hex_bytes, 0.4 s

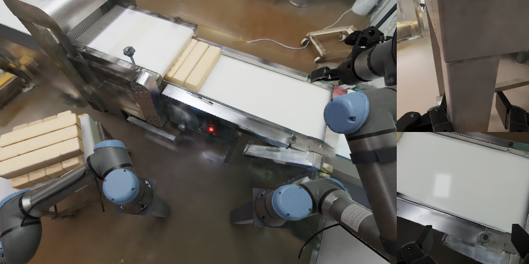R 440 493 451, 4 87 49, 100 1 -10, 88. L -1036 1284 137, -15 34 93, 99 1 16, 54. Camera 920, 2 89 46, 100 -2 0

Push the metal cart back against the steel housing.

8008008008008008000007EE8CC7E077783482A658
